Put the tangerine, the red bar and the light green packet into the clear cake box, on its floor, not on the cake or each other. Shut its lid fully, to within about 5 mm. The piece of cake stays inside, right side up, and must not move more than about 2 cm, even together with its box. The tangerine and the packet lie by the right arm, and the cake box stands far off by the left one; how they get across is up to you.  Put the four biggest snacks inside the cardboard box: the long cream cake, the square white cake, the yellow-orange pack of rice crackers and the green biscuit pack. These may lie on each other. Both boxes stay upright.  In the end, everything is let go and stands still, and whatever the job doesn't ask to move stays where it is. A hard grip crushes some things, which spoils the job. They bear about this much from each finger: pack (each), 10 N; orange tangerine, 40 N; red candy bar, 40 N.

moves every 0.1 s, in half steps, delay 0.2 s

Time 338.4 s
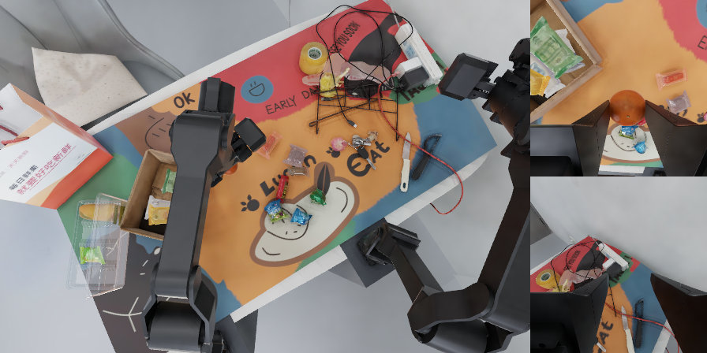C577 R602614321529561573593500463049 L481656292501600510576493565035

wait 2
L486498501502496501500
L451492505504486500500
L406486509507472499500
L362478505511460501500
L331476494512452502500
L311470476514446503500
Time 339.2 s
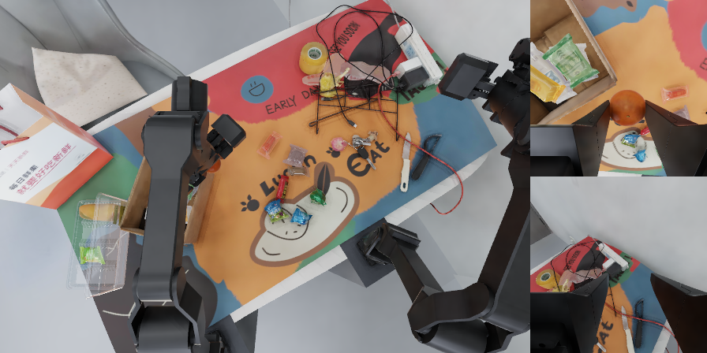C577 R602614321529561573593500463049 L465653293499599514564490576035

L304470456514444503500
L312468438513444505500
L333470426512448507500
L363476425509456508500
L397480438508466507500
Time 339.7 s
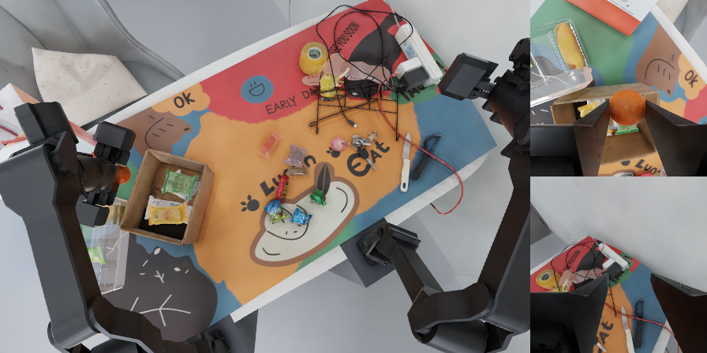C577 R602614321529561573593500463049 L418646281486596522523481596035

L440488459505480503500
L478494483502492501500
L497500498
hold
hold
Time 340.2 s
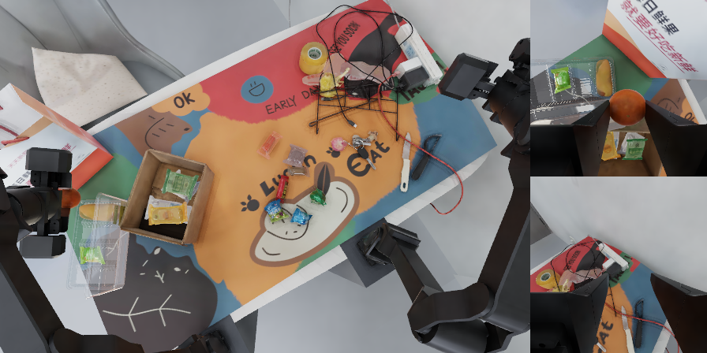C577 R602614321529561573593500463049 L404643272479595523508478597035

hold
L484542484491498492500
L455638445472492477500
L448708404457488462500
L470682407464490466500
L492582454485496482500
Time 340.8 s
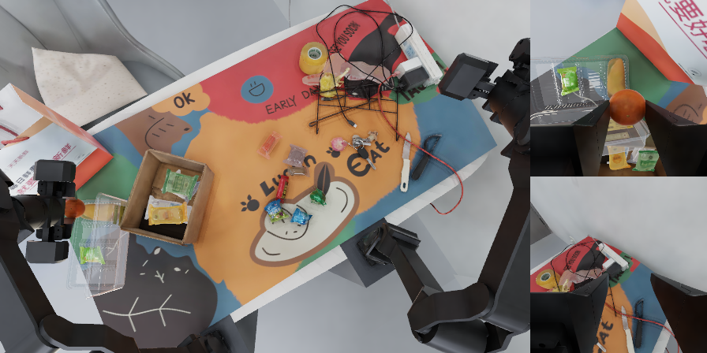C577 R602614321529561573593500463049 L398666262492600506501494600035

L499514493
L501496503
hold
hold
hold
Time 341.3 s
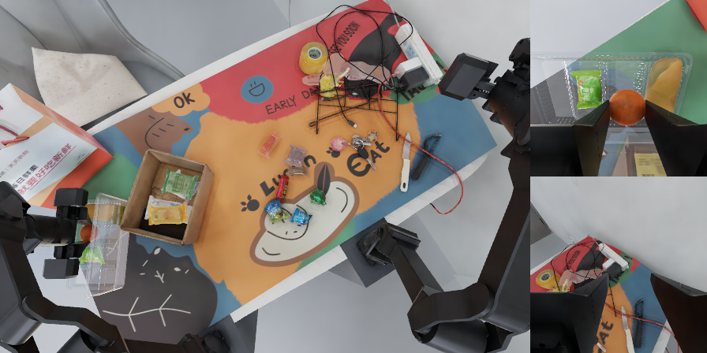C577 R602614321529561573593500463049 L397677256500600499499501600035

L499510502
L500518500
L500524500
L500526500
L500526500
L500524500
L500516500
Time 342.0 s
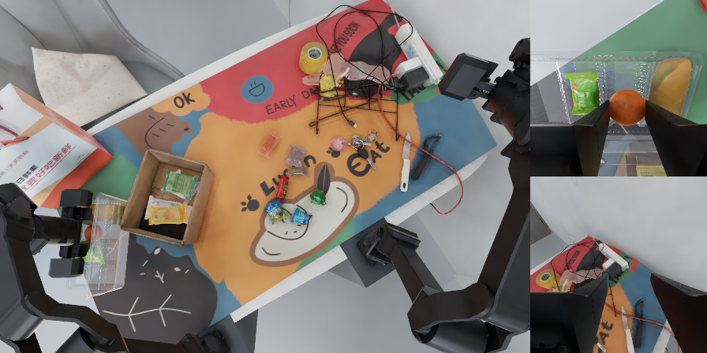C577 R602614321529561573593500463049 L397682256500600499499501600035

L500508500500500500514
L500504500500500500508
hold
hold
L500500500500500500506
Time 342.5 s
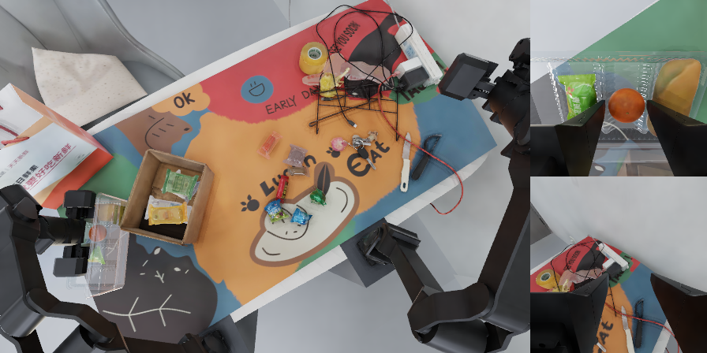C577 R602614321529561573593500463049 L397684256500600500499500600040

hold
L500492500
L501484498
L501478498
L500476500
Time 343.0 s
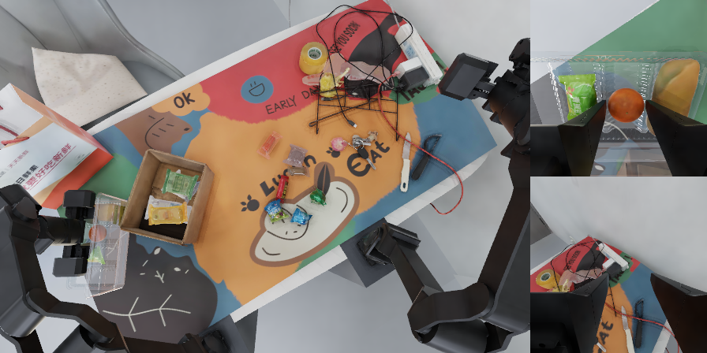C577 R602614321529561573593500463049 L397682256500600499499501600045

L499476502500500500496
L501476498
L501478498500500500495
L500476500
L497484501
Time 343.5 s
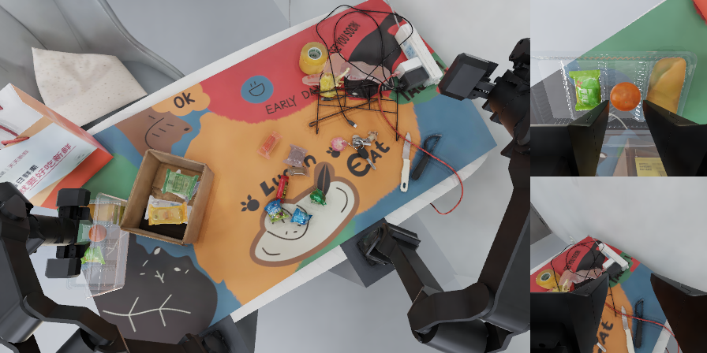C577 R602614321529561573593500463049 L397677255500600499499501600040

L500494500
hold
hold
hold
hold
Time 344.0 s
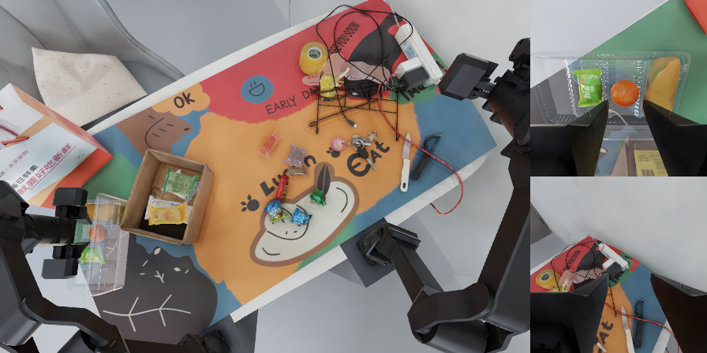C577 R602614321529561573593500463049 L397675256500600499499501600040

L504472521505506507500
L529408567519520522500
L568334612537534537500
L605288619547542543500
L616296591547538538500
L588360547533526523500
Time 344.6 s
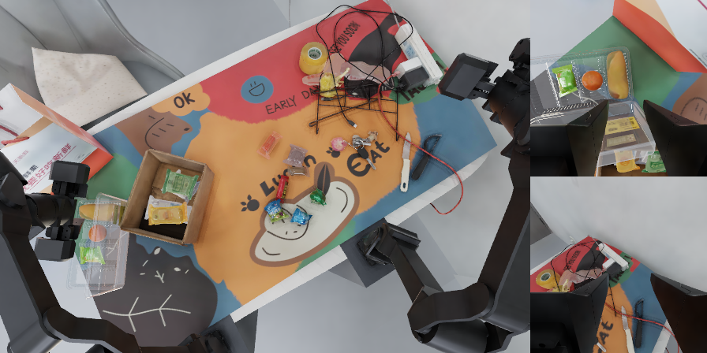C577 R602614321529561573593500463049 L409647275481596523522481596040

L538442514513510510500
L505490503
L498504499
hold
hold
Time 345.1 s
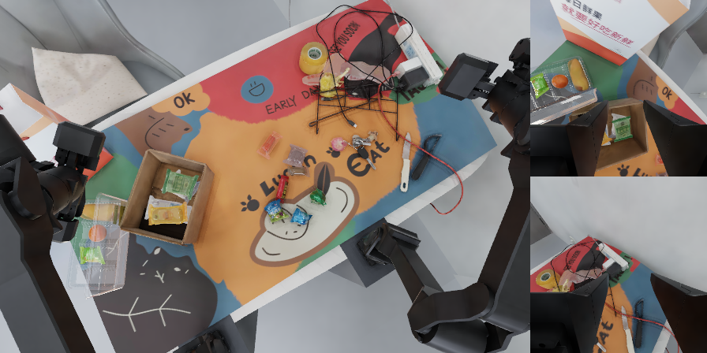C577 R602614321529561573593500463049 L419630281475589538535471589040

hold
L508504507498504499500
L532518520494516499500
L567536540488532500500
L603556554481548501500
L634568560478560502500
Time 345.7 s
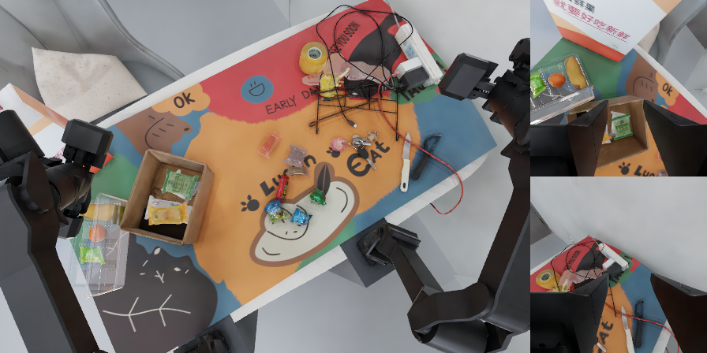C577 R602614321529561573593500463049 L425633285479590537543475587040

L662580555476570502500
L683586539473578503500
L692588521472582505500
L697590501471582507500
L691588479474580506500
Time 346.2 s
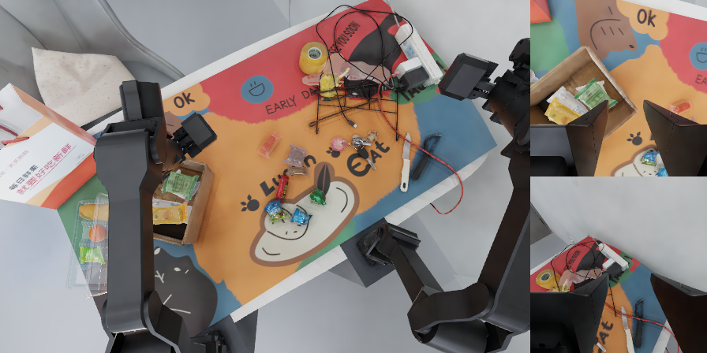C577 R602614321529561573593500463049 L466653296497597524587491548040

L675582463475574507500
L651572452480566507500
L623558450484556507500
L589544456488542505500
L550526473492526502500
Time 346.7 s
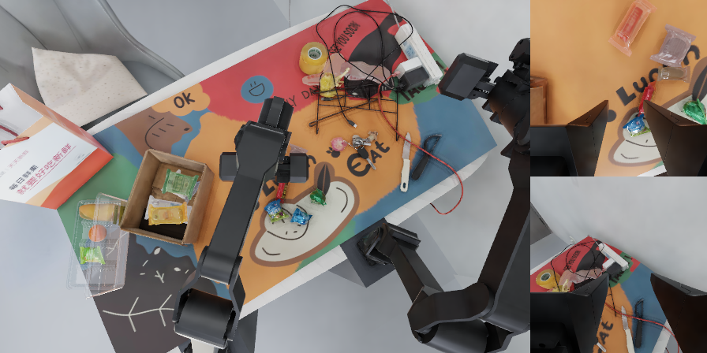C577 R602614321529561573593500463049 L508672287501600504599500489040

L518510489496510503500
L504504497
L500500500
hold
hold
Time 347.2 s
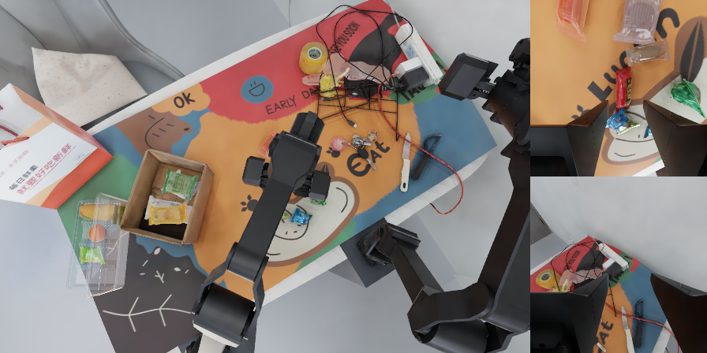C577 R602614321529561573593500463049 L514675284500600500598500478040

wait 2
L503510499
L500520500498498499500
L501524498
L500522500500496500500
L500522500
L500522500
L500524500
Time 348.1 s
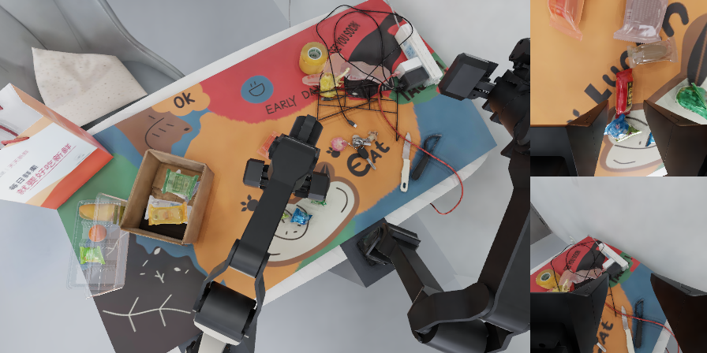C577 R602614321529561573593500463049 L514680284500600500598500480040

L500524500
L500524500
L500524500
L500514500500500500495
L500506500500500500495
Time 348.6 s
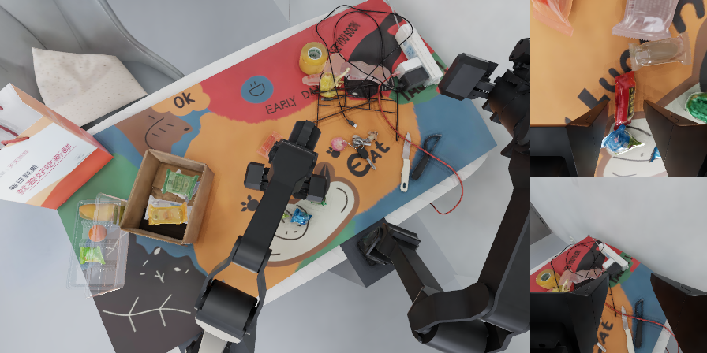C577 R602614321529561573593500463049 L514685284500600500598500480040

hold
hold
hold
hold
hold
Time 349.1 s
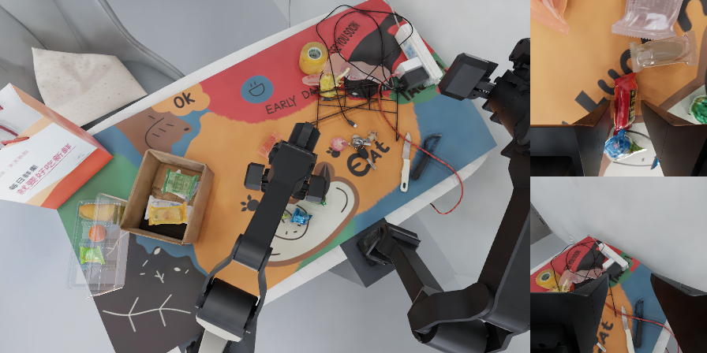C577 R602614321529561573593500463049 L514686284500600500598500480034

L500498500500500500495
L500498500500500500495
L500500500500500500495
L500502500500500500495
L500500500500500500495
L500498500500500500496
L500498500500500500495
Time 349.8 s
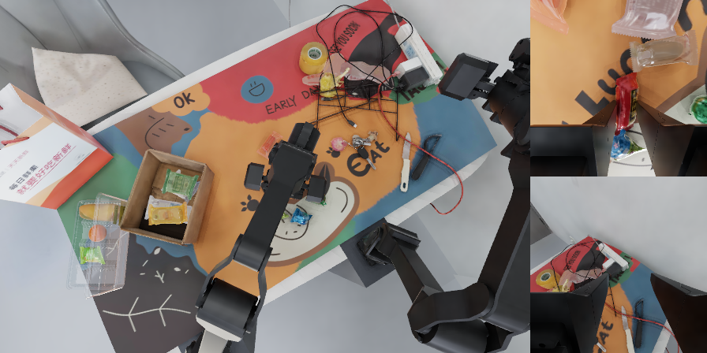C577 R602614321529561573593500463049 L514686284500600500598500480020

L500502500500500500495
hold
L500500500
L500498500498500499495
L500500500500500500495
